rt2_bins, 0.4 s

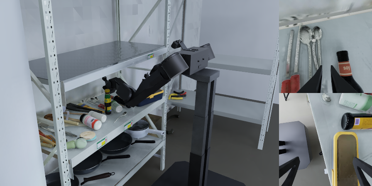R 361 -77 134, 17 48 -86, 98 -18 10, 99. L 665 47 79, 64 -23 -74, -23 -97 10, 16. Camera -669 1454 787, 55 -76 -34, -81 -59 0

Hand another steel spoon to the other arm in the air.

0 128 128 128 128 128 128 0 140 133 115 128 128 138 213
